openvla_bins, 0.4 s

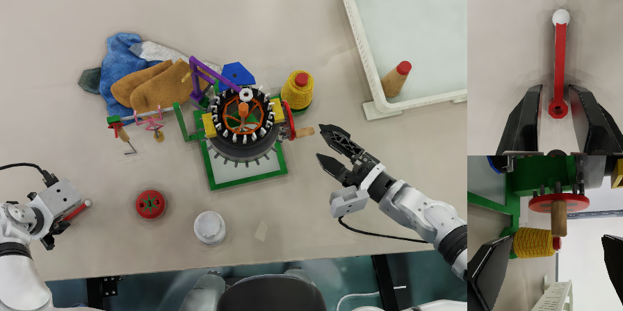R 157 -14 822, -73 -57 38, -6 -50 -87, 73. L -327 123 914, 17 11 98, 64 75 -19, 22. Camera 927, 0 -26 -96

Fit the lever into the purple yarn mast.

128 128 128 128 128 128 230 128 128 128 128 127 128 0
